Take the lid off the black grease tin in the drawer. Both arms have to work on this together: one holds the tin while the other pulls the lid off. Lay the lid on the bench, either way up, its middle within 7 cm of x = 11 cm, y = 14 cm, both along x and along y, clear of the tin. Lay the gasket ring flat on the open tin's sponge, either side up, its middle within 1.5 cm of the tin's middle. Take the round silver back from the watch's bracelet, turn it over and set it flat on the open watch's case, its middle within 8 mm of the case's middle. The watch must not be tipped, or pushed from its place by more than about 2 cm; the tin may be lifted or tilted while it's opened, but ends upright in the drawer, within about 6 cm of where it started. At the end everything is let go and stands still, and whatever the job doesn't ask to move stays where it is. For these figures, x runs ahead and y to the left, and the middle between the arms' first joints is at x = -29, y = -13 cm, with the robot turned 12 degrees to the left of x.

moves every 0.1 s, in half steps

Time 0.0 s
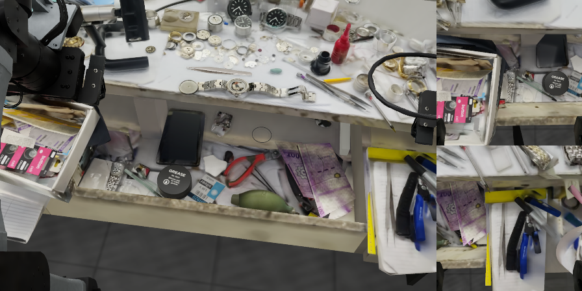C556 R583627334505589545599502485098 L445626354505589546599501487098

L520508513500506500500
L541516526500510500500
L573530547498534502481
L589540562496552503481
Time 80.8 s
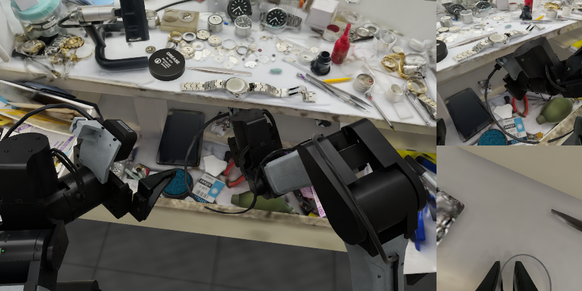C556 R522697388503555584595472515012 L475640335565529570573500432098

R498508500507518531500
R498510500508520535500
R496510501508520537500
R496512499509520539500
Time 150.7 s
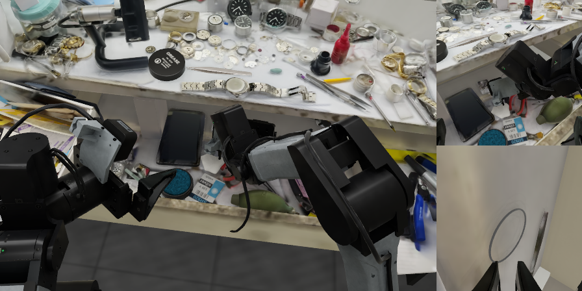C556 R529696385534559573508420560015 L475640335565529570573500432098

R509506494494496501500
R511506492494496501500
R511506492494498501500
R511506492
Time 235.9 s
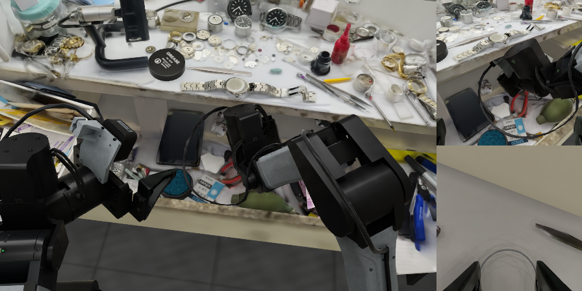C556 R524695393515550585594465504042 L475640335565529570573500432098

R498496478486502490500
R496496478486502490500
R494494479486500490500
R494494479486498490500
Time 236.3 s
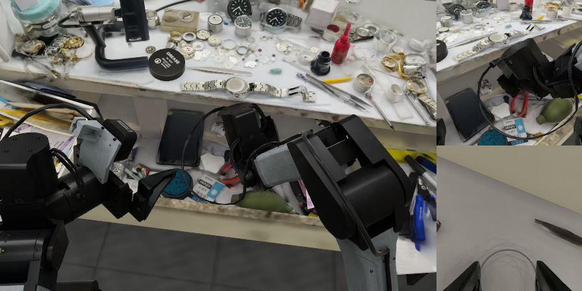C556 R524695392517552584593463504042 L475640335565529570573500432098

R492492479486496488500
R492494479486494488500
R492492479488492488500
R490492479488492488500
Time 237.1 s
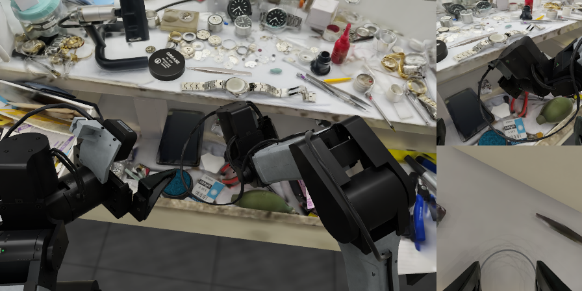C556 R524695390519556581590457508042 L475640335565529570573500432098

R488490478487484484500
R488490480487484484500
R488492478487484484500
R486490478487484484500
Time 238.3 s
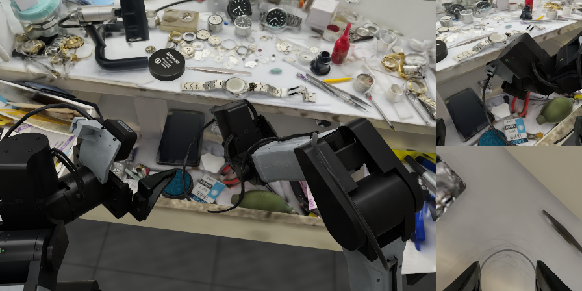C556 R523694386518561577578443526042 L475640335565529570573500432098

R484484478487480484500
R485482480487480484500
R484480478489480484500
R484478478489478484500
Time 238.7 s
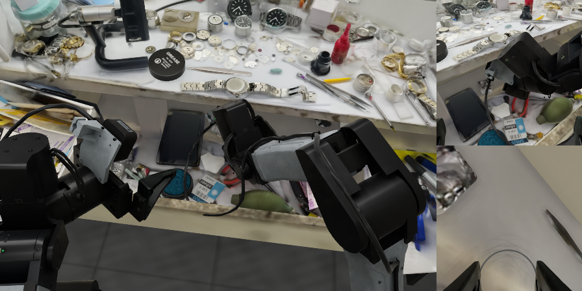C556 R522694385518563576573440532042 L475640335565529570573500432098

R484478478489478482500
R482476477489478482500
R482474477489476484500
R482472479489476484500
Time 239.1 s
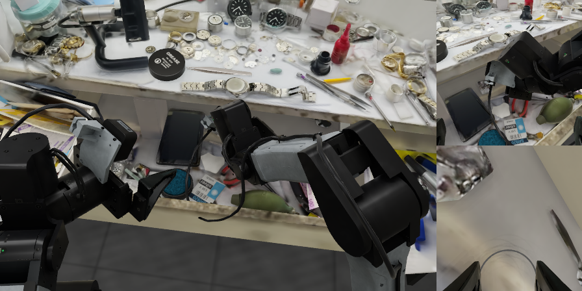C556 R522694383517566573564436542042 L475640335565529570573500432098

R482470479491476483500
R482468479491476483500
R477464471489474486500
R474460464488472488500
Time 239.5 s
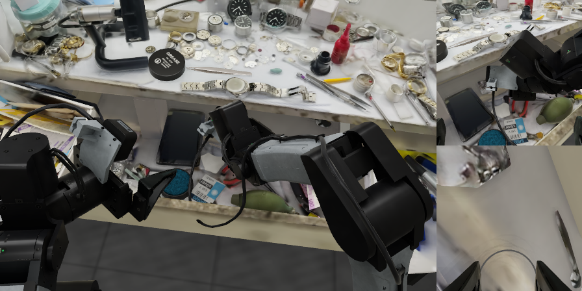C556 R521694380516569571554434552042 L475640335565529570573500432098

R468458457491478495500
R466456457494484503500
R469458461497490509500
R475460470500494510500
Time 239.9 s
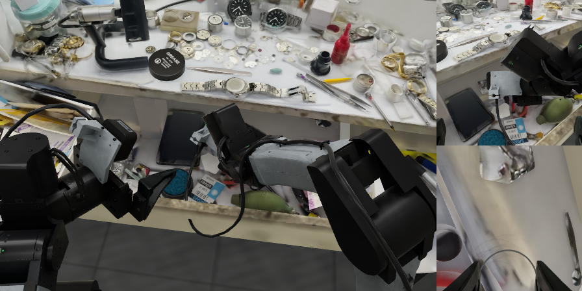C556 R518692375513572568549436559042 L475640335565529570573500432098

R480460477502496514500
R480462479502498514500
R478462477502498514500
R476460480505500515500
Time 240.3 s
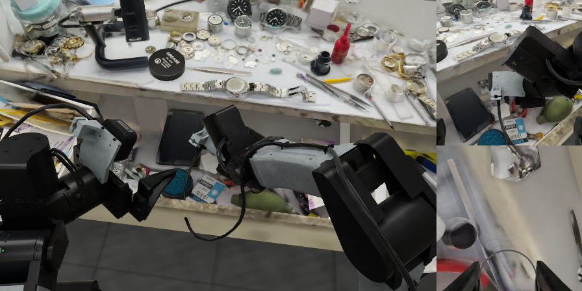C556 R516691372510574566550439561042 L475640335565529570573500432098

R476460480505500515500
R481460485506500513500
R484460490506500511500
R487462494506500509500
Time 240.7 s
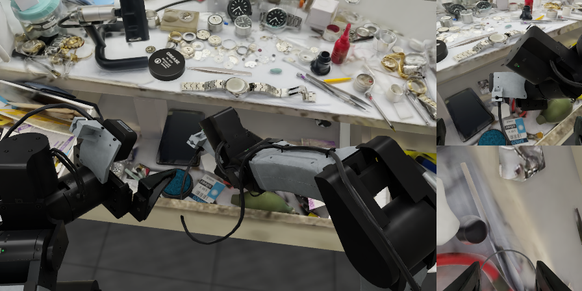C556 R515691370508575566553441561042 L475640335565529570573500432098

R487462496508498509500
R486462498508498509500
R486460498508498509500
R486464500508498509500
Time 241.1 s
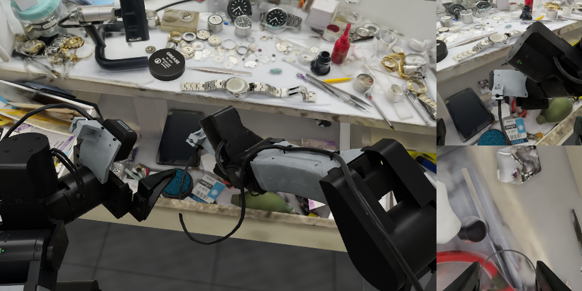C556 R514688370506574567554441560042 L475640335565529570573500432098

R492478501505498505500
R498494500
hold
R500504500
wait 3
R491500495501502506500
R484496490500504514500
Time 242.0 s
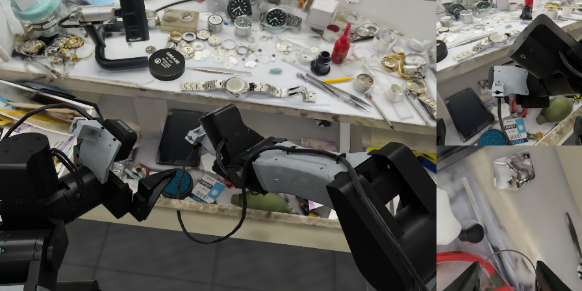C556 R513686369504573568555442559042 L475640335565529570573500432098

R473492484500508522500
R467486483501510530500
R461478486501500532500
R460476491501490532500
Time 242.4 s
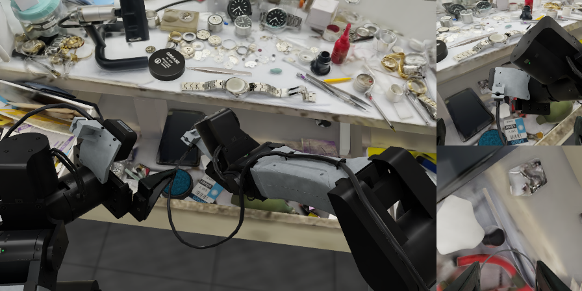C556 R509686366497574567563449559042 L475640335565529570573500432098

R457478499500472535500
R454478504498458537500
R446478503499446541500
R441476502499440545500
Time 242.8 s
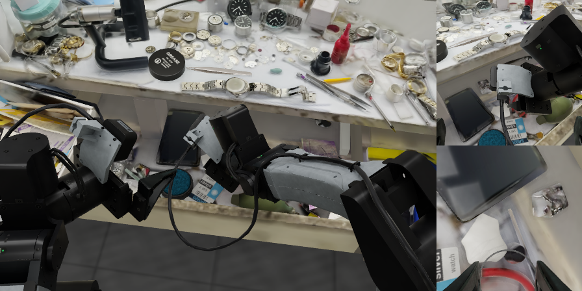C556 R503686365473574562560462571042 L475640335565529570573500432098

R428476492498436549500
R418476481495432554500
R410484470491434556500
R406498459485436555500
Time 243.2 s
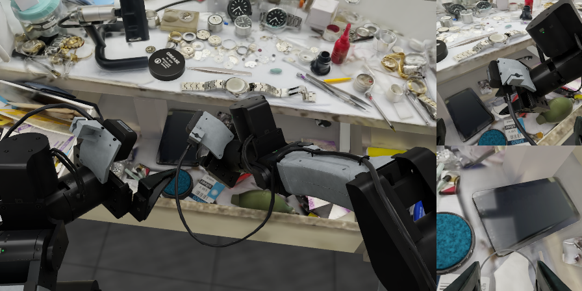C556 R493682363439564547545479587042 L475640335565529570573500432098

R406516449478442552500
R412520446476448549500
R432520459482460538500
R448518470487472529500
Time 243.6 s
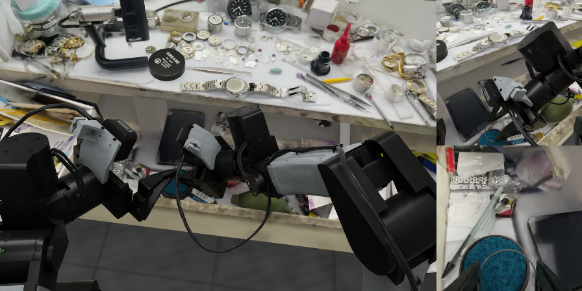C556 R482687356420554525527497596042 L475640335565529570573500432098

R467510485493482519500
R476502492496490513500
R485500496499492508500
R489504498499494506500
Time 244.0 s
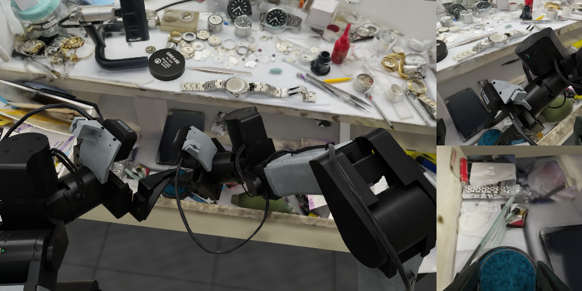C556 R480687355416549521523499597042 L475640335565529570573500432098

R491508497497496505500
R493510497
R496510499
R498506498
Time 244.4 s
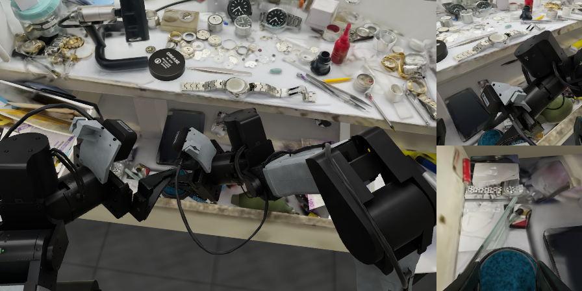C556 R479688355415549519522501598042 L475640335565529570573500432098

hold
R498496502
R498498502
hold
R499498504
hold
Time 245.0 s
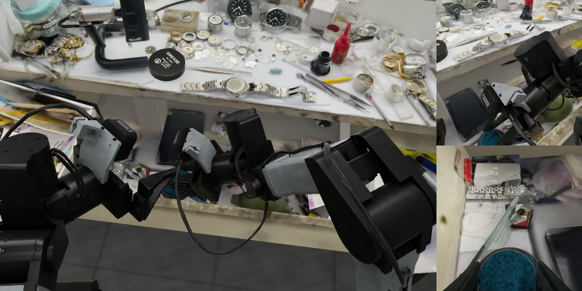C556 R479688355414548519522501598042 L475640335565529570573500432098

hold
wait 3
R500508500
R502514500
R502520500
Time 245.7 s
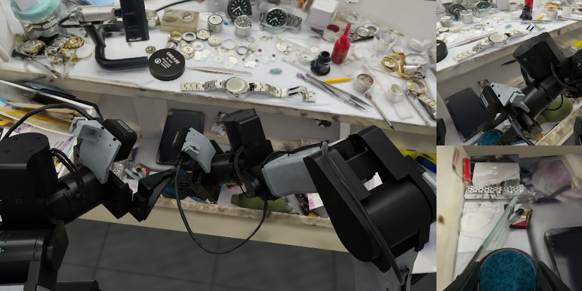C556 R479689355414548518522501598042 L475640335565529570573500432098

R502518500
R502518498
R502518498
R504516497
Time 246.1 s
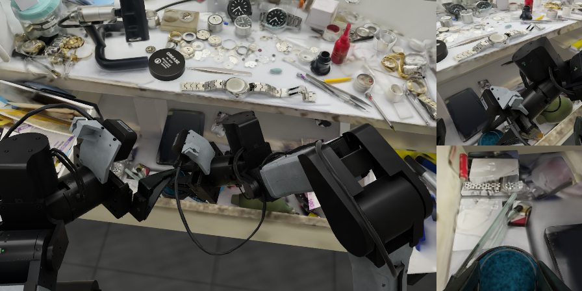C556 R478691356414548519522501598042 L475640335565529570573500432098

R503514495
R505508493
R505506493
R505508493
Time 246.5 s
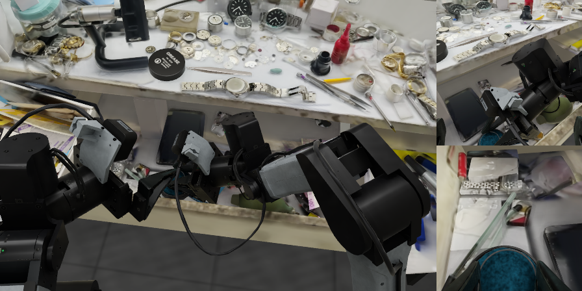C556 R478692356414548519522500598042 L475640335565529570573500432098

R505508493
R505508493
R505508493
R503504495
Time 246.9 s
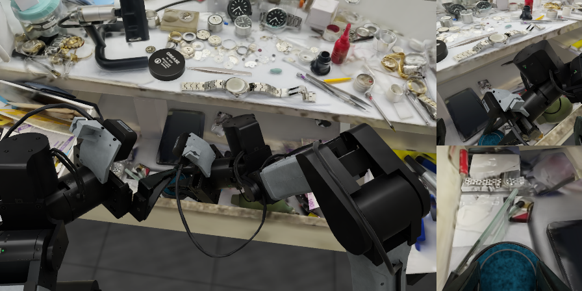C556 R479693355414548519522501598042 L475640335565529570573500432098

hold
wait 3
R500500502
hold
R500500502502500500514
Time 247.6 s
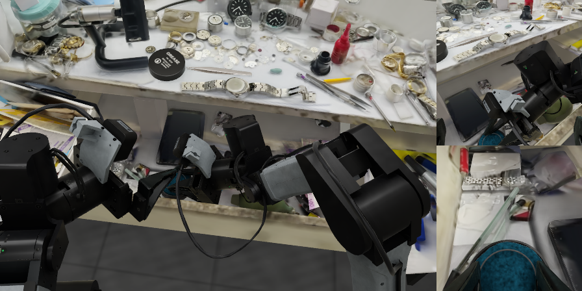C556 R479693355414548519522501598044 L475640335565529570573500432098

R500500502502500500508
hold
hold
hold
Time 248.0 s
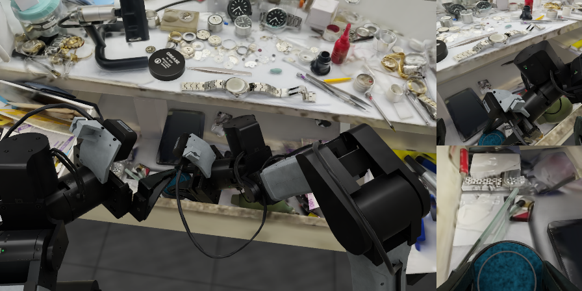C556 R479693355414548519522501598050 L475640335565529570573500432098

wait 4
R500486500
R500470500
R516436510500504502500
R530400519501508508500
R552376530499528508500
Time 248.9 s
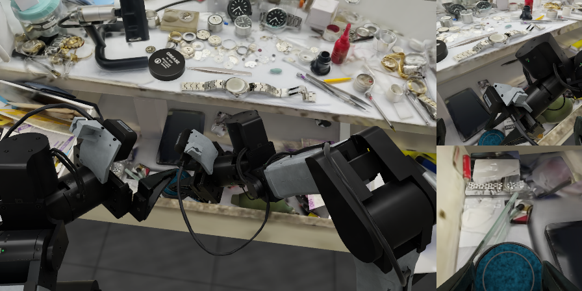C556 R480689355415549519522502597050 L475640335565529570573500432098

R569376537493546505500
R569414525481560495500
R565454513469570487500
R560488504462574480500
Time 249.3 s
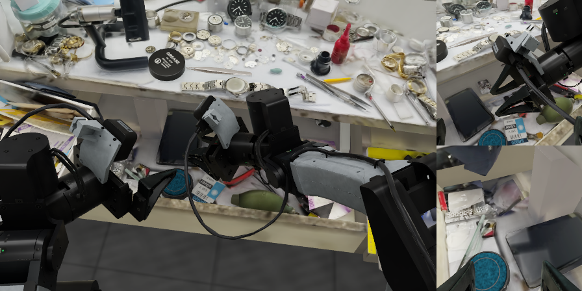C556 R490671361423549541549503587050 L475640335565529570573500432098

R557504501460578476500
R550506496461578474500
R553500499463580474500
R552488506467580473500
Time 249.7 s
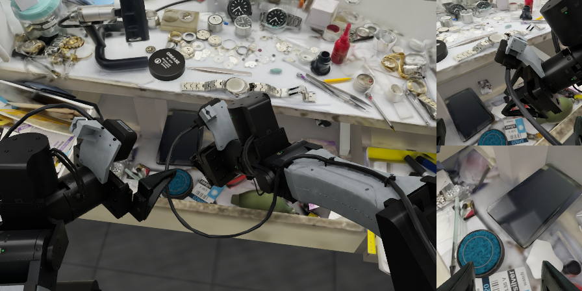C556 R495674358447567551575509565050 L475640335565529570573500432098

R554480505469582475500
R555484499469582475500
R556494493467580473500
R557508488465576473500
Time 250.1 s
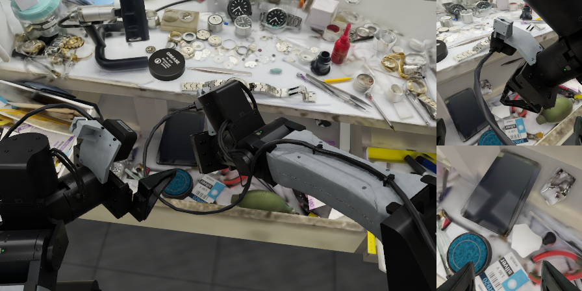C556 R498670359473579556593507535050 L475640335565529570573500432098

R558516484465570473500
R558512482472556478500
R552504481481546481500
R540498485487530486500
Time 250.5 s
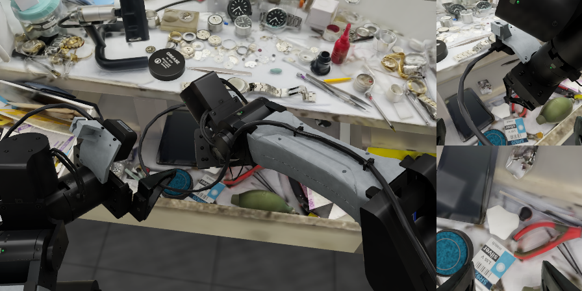C556 R504673358493587549599502510050 L475640335565529570573500432098

R527494491494520491500
R517494495497512494500
R512492498499508494500
R510490500501506496500
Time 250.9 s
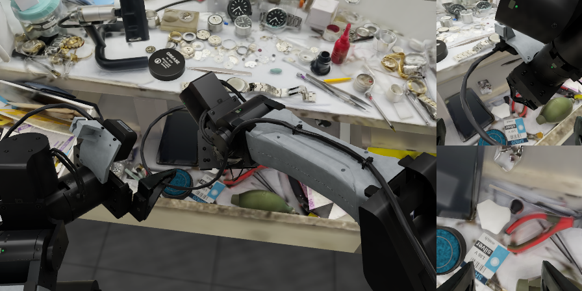C556 R506673356497588546600500506050 L475640335565529570573500432098

R509490503501506496500
R507490503501504496500
R504492501
hold
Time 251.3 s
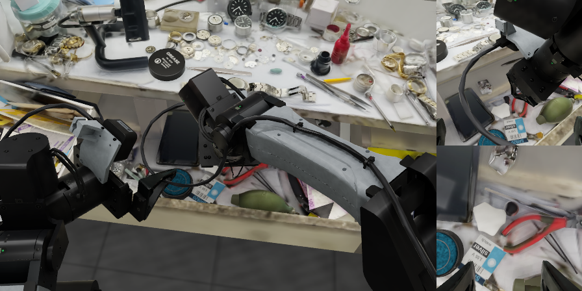C556 R507671357500588547600499504050 L475640335565529570573500432098

hold
hold
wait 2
R504500497503492495500
R510500496504484489500
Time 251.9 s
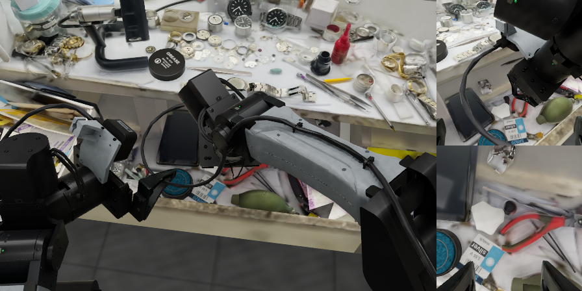C556 R507672357500588547600497504050 L475640335565529570573500432098

R515500491508468476506
R520500488512452465506
R520494488515440459508
R519482495519434458505
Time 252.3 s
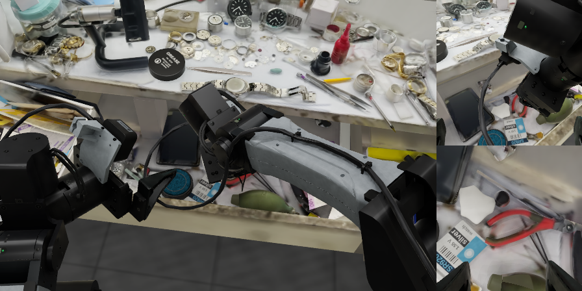C556 R510675354505587549595480525059 L475640335565529570573500432098

R519476505522432460507
R520480509519430458500
R523486514517428457506
R525490518515428455500
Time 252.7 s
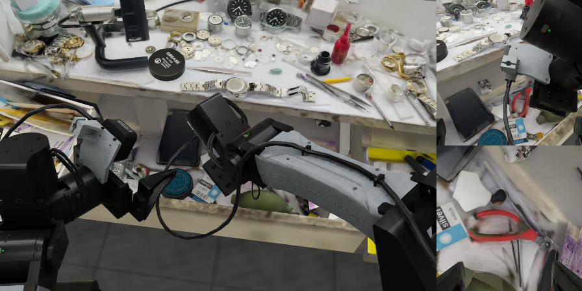C556 R512675354505584555575460553066 L475640335565529570573500432098

R530494523512428453500
R536494531512430453500
R539498538510432454500
R541502542509434454500
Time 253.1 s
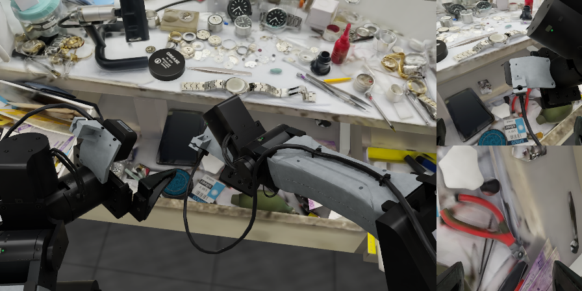C556 R518677358507581558543445572067 L475640335565529570573500432098

R542508548507440458500
R543518550506446463500
R531530539502460475500
R519542529500472486500
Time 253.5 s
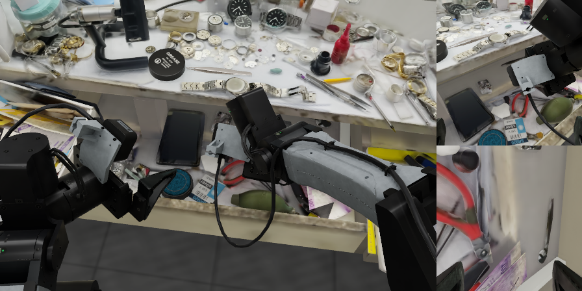C556 R525679365509579561516439577067 L475640335565529570573500432098

R509546519499482496500
R507544517500488500500
R507538515501492504500
R507536515503494504500
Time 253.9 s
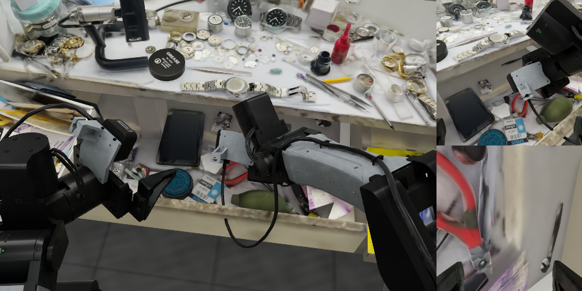C556 R527685367509579560511439578067 L475640335565529570573500432098

R504526510501494506500
R501516506501494506500
R498508502501494506500
R498508500501496506500
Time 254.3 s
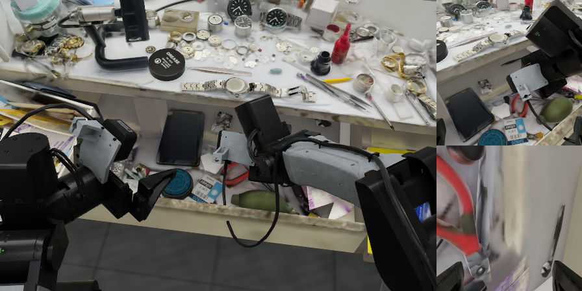C556 R527687369508578561511438578067 L475640335565529570573500432098

R500510498499496504500
R501510496
R502508498
R500504498
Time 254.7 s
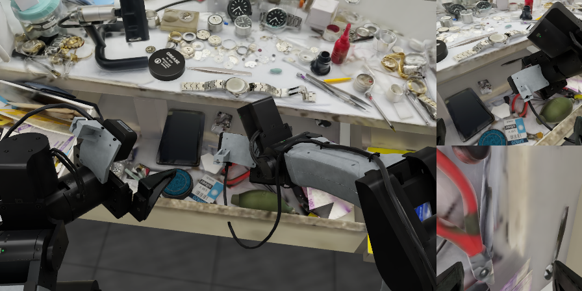C556 R527688369506579561511439578067 L475640335565529570573500432098

hold
hold
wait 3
R502506502
R502512502
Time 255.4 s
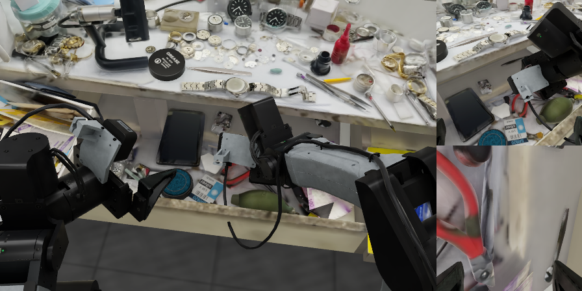C556 R527688369505579561511439578067 L475640335565529570573500432098

R503518504
R503524504
R501522508
R500518512
